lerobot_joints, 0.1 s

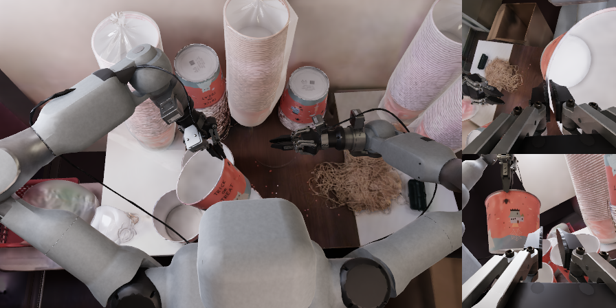R joints -145 -27 74 91 106 15 -72, 392 -97 295, -4 100 2, 88 5 -47, 21. L joints 114 45 -92 -102 -55 -32 77, 326 46 382, -33 -48 -81, -32 87 -38, 4. Camera -45 26 1333, 37 0 -93, -4 -100 -1
{"right_j1.pos": -145.2, "right_j2.pos": -27.3, "right_j3.pos": 74.2, "right_j4.pos": 91.3, "right_j5.pos": 106.1, "right_j6.pos": 15.0, "right_j7.pos": -72.5, "right_grip.pos": 21, "left_j1.pos": 113.9, "left_j2.pos": 45.4, "left_j3.pos": -92.1, "left_j4.pos": -101.9, "left_j5.pos": -54.7, "left_j6.pos": -31.5, "left_j7.pos": 77.2, "left_grip.pos": 4}

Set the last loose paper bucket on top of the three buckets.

{"right_j1.pos": -145.1, "right_j2.pos": -27.2, "right_j3.pos": 74.3, "right_j4.pos": 91.3, "right_j5.pos": 106.1, "right_j6.pos": 15.0, "right_j7.pos": -72.4, "right_grip.pos": 22, "left_j1.pos": 112.1, "left_j2.pos": 49.4, "left_j3.pos": -93.7, "left_j4.pos": -104.3, "left_j5.pos": -50.4, "left_j6.pos": -32.5, "left_j7.pos": 77.4, "left_grip.pos": 0}
